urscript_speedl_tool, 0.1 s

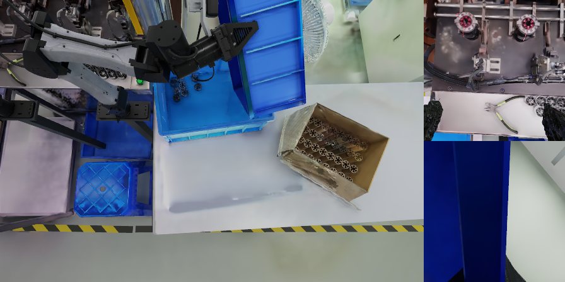R 105 410 342, 89 -19 42, 13 -78 -61, 12. L -819 532 569, -2 88 48, 100 1 1, 94. Camera 851, 4 98 20, 100 -4 0

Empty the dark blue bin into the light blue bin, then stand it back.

speedl(in_tool([-0.013, -0.014, -0.003, -0.27, 0.32, 0.04]), a=5) # right
rq_move(255) # right
speedl(in_tool([0.000, 0.000, 0.000, 0.00, 0.00, 0.00]), a=5) # left
rq_move(0) # left
